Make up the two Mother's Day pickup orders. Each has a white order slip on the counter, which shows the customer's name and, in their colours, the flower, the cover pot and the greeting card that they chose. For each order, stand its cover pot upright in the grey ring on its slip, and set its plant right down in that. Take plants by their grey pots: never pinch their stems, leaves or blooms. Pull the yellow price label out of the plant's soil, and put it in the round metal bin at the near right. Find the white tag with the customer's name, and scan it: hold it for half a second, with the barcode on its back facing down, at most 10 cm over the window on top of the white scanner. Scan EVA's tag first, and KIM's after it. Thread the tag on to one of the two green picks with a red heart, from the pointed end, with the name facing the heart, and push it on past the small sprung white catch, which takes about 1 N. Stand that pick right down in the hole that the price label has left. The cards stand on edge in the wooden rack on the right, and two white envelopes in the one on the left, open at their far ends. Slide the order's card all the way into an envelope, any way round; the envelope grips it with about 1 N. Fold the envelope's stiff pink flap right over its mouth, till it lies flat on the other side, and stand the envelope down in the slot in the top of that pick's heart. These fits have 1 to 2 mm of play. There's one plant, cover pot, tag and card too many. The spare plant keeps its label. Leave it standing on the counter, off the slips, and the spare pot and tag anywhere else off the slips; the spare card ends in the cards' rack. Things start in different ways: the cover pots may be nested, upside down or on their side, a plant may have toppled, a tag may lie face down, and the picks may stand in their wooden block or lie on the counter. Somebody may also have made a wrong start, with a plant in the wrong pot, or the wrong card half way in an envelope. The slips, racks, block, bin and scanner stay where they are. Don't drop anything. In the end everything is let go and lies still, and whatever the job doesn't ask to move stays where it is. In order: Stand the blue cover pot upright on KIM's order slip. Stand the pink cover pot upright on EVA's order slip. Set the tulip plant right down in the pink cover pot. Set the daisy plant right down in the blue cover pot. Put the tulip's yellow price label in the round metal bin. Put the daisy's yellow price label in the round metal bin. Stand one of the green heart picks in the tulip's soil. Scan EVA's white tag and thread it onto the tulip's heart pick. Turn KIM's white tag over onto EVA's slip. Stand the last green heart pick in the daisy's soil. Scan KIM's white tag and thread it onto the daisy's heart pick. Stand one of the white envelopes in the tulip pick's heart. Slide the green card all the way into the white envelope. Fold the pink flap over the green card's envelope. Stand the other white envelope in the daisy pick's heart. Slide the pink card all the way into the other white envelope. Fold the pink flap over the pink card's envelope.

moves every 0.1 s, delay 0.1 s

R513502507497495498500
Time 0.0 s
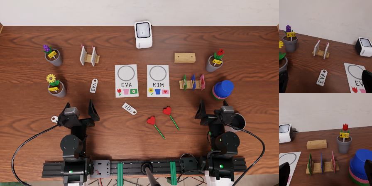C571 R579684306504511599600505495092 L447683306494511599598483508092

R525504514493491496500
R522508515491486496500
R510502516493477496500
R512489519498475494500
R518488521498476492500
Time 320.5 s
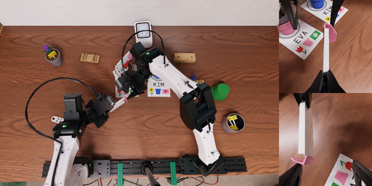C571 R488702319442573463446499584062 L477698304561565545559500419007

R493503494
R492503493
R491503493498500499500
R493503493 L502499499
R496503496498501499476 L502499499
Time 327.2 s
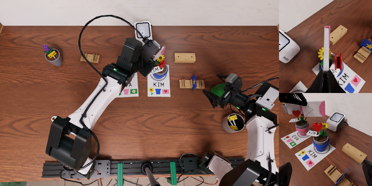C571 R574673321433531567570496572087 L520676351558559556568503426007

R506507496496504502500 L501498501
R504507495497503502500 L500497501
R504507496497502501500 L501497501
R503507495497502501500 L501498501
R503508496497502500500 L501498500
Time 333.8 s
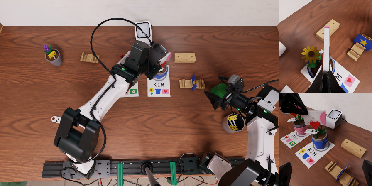C571 R576675320435531569573500568087 L528684349561563548563499422007

L498502500
L498502499
L499502499
L499502499
L499502499
L499502499
L499502499
L499502499
L499502499
L499502499
L499502500
L499502500
L499502499
L499502499
L499502499
L499502499
L499502499499500500522
L499502498499500501522
L492490495501500500516
L486475492504500498500
L478464484504500498500
L472450480505500498500
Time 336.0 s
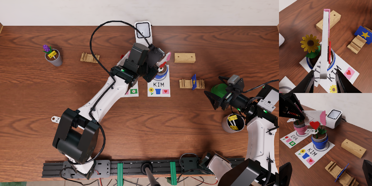C571 R576675320435531569573500568087 L524687346557568546565497424027

L470453479509496495500
L469464478512493493500
L468477477511490493500
L467484477509488494500
L466486478509488494500
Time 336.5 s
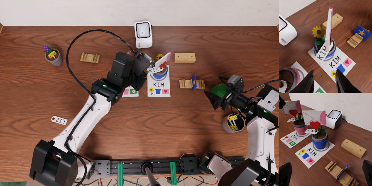C571 R576675320435531569573500568087 L512677336556562554569500428027

L465487477509488493500
L476487487507492494500
L477487486507492495500
L474488483508492495500
L468489477509491494500
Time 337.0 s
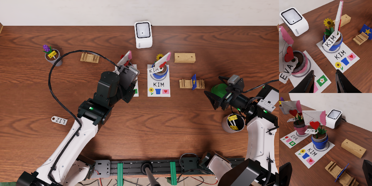C571 R576675320435531569573500568087 L500677327551556565578501438027

L477485487509493494500
L478487487508493495500
L475491483507492495500
L472491480507491495500
L477490484506493496500
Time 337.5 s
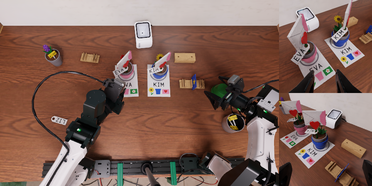C571 R576675320435531569573500568087 L488677317545548575585502448027

L482490487506494496500
L485490489506495496500
L486489490505495496500
L488489492505496496500
L491491494504497497500
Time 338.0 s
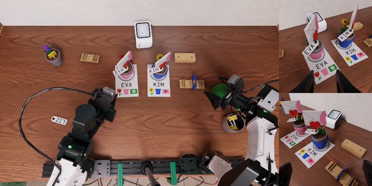C571 R576675320435531569573500568087 L480675311541541582589501455027

L492492494504497497500
L493492495503498497500
L493492495504498498500
L493491495504498498500
L495493496503499498500
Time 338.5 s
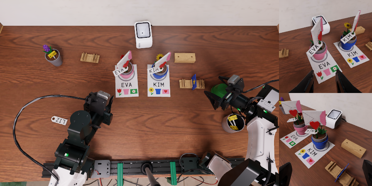C571 R576675320435531569573500568087 L477673308539536585591501458027

L497494498502499498500
L499495500
L500495500
L500495500
L500494500
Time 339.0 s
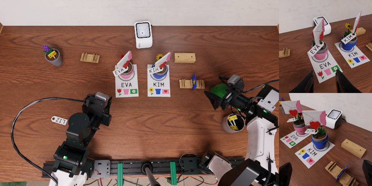C571 R576675320435531569573500568087 L476672307538536585591500459027

L500494500
L501495500
L501496500
L501496500
L501497500
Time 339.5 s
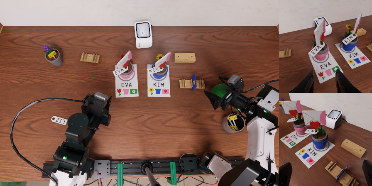C571 R576675320435531569573500568087 L476672308537535586592500460027

L501497500
L501497500
L501497500
L501497500
L501498500
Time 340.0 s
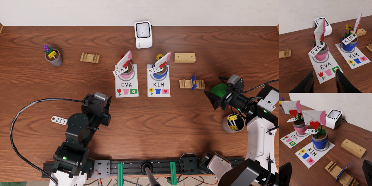C571 R576675320435531569573500568087 L476672308537535586592500460027

L501498500
hold
hold
hold
hold
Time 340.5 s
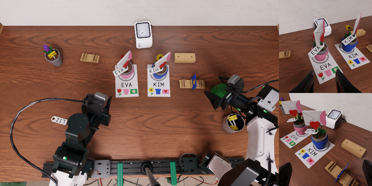C571 R576675320435531569573500568088 L476671308538534586592500460027

done
